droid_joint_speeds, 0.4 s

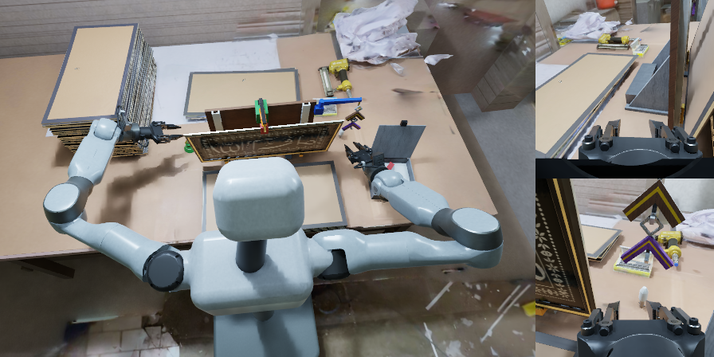R joints -43 -21 -23 116 91 10 3, 513 -436 137, 87 15 -47, 21 -97 8, 39. L joints 139 32 -93 -63 -70 -8 61, 622 271 181, 33 -81 -48, -94 -32 -11, 43. Camera -193 -37 1215, 47 -3 -88, -9 -100 -1

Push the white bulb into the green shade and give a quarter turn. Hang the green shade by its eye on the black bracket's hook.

[-0.02, 0.18, -0.01, -0.13, 0.04, 0.07, 0.06, 0.55, 0.10, 0.02, 0.02, 0.05, -0.04, 0.00, -0.08, 0.51]
